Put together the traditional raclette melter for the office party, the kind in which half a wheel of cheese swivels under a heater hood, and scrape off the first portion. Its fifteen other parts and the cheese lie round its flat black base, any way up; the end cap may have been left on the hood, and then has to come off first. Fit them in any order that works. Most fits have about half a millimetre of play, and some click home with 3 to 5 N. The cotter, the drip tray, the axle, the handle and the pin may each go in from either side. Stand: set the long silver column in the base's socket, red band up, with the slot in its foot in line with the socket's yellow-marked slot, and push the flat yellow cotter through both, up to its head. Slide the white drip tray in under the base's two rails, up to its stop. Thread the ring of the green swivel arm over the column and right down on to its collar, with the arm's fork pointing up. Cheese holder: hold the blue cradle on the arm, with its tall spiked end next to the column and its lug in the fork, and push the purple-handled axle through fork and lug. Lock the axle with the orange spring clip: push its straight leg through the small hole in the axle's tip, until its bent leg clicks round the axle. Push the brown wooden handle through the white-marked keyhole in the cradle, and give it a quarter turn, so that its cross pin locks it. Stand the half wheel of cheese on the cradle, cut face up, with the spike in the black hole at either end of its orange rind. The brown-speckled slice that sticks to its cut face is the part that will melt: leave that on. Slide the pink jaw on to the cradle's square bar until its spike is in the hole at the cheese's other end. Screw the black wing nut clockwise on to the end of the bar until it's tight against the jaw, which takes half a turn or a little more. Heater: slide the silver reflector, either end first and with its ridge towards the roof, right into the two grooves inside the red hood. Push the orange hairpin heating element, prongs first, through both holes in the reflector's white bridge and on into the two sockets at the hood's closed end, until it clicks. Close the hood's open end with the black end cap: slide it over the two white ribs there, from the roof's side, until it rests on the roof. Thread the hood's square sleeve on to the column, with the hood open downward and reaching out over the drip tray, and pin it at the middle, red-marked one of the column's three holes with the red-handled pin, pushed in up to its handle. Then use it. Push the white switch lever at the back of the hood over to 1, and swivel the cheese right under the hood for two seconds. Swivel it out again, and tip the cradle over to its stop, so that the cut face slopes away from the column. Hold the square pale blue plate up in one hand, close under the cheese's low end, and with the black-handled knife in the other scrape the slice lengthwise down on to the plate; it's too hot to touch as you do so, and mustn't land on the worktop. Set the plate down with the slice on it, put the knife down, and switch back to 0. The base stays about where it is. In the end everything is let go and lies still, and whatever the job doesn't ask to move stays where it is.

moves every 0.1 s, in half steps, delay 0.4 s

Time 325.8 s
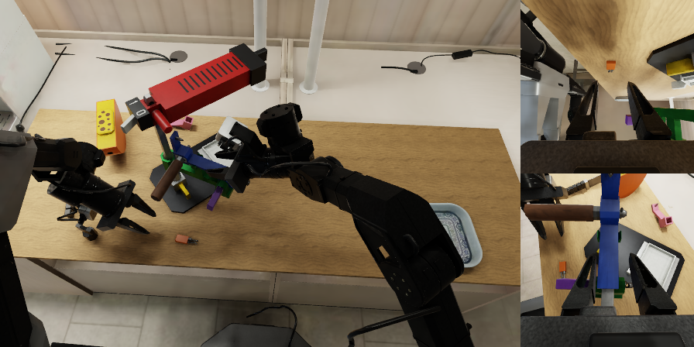C559 R476649350417547530535502594037 L444673327560579486522501598034

R510488495 L512510495
R510490495 L506504498
R512490495
R514488495
R514488497
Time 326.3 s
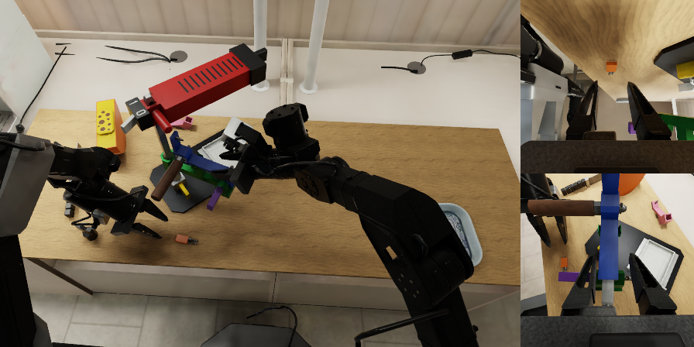C559 R479649349417547530535503594037 L449676326560579486522500598034

R510490497
R506494498
R502496498
R500496500
R500494500
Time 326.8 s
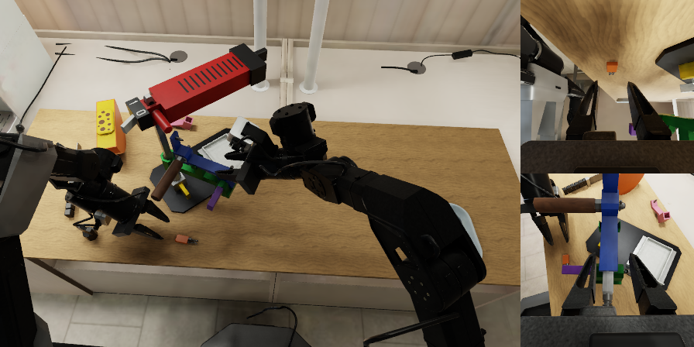C559 R482647348417547529535503594037 L450676325560579486522500598034

R500494500
R500496500
hold
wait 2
L510514497500498498500
L518526497
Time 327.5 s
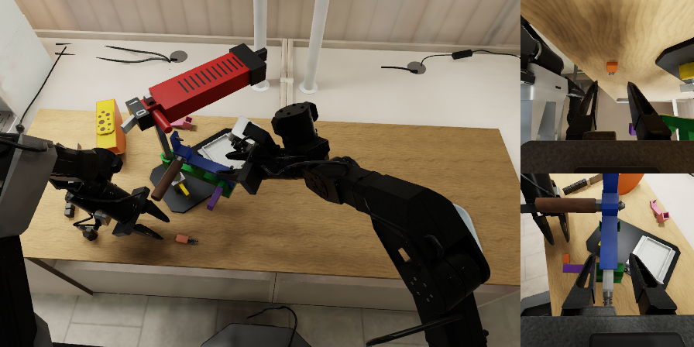C559 R482647348417547530535503594037 L450676325560579486522500598034

L519530491500498500500
L517522491
L514516493
L512514495
L510514495
L510512495
L510512497
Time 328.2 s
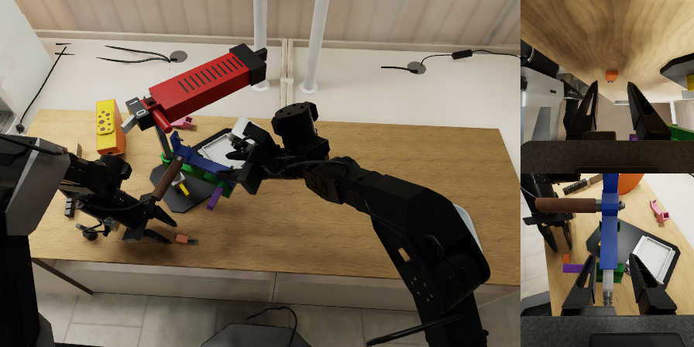C559 R482647348417547530535503594037 L454681325561578488520499598034

L510510497
L506506496
L502502498
hold
hold
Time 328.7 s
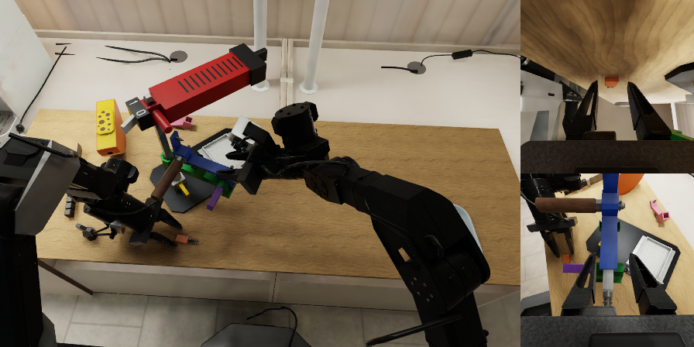C559 R482647348417547530535503594037 L456684324561578488520499598034

L500500500500500500474
L500500500500500500474
L500502500500500500487
L500500500500500500493
L500500500500500500493
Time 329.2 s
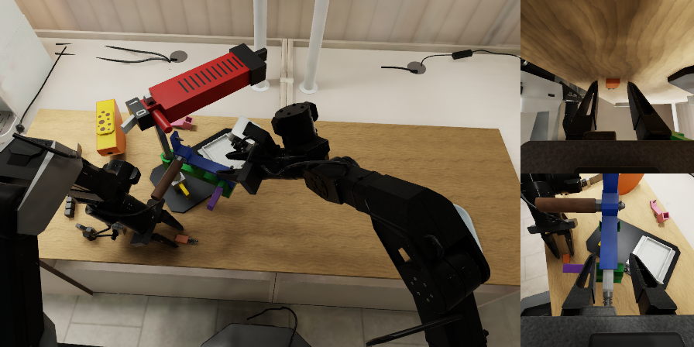C559 R482647348417547530535503594037 L456685324561578488520500598021

L500500500500500500493
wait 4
R507492489494500504487 L495474508504500500490
R513486479489500511487 L491446515506498502490
R522476468483500515493 L479440538520492505490
R525476462479498516500 L468448554532488506490
R529474454477498516500 L464450553534488506490
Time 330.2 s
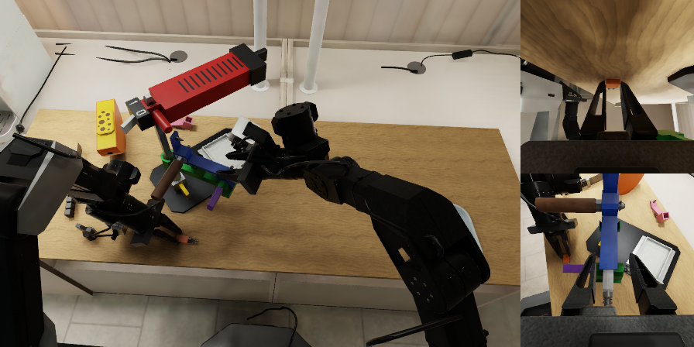C559 R482646347416547528534504594031 L456684324561578487520500598016

R530474448475498518500 L467446546532490504490
R523482462483498513500 L478458532524494502490
R523486462483498511500 L476456528524494500490
R527482450477496514500 L472446528528494502490
R525486454481496511500 L474448526526494502490
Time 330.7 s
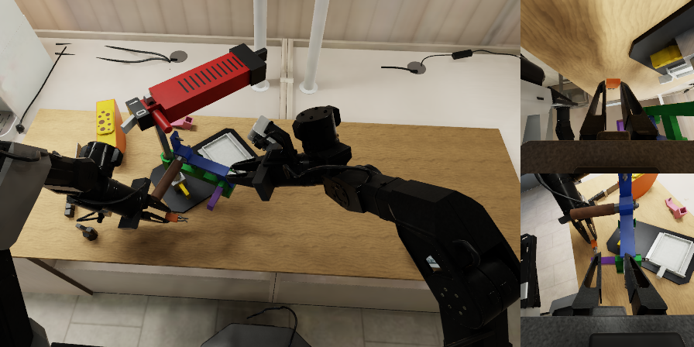C559 R487640338410539520531524592025 L451672333558581507514481597016

R523482454483496511500 L475442522528494502490
R524484444479494512500 L471438520530494502490
R521488452483496509500 L473446516524496502490
R510490449483496509500 L477442512526496502490
R502492440479492510500 L477436510528494504490
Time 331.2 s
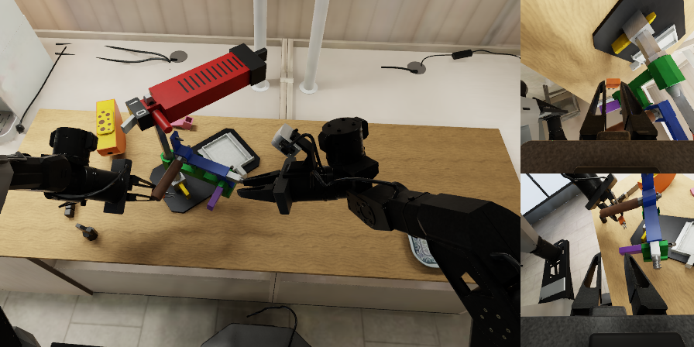C559 R494635326405530510523545586025 L445660341557577529509459591016

R499498458486494505500 L492428497530498506490
R497500482 L511426487530504506490
R498502496 L538448475523510506490
R498502496 L558466470514512505490
R498502496 L548482477508510501490
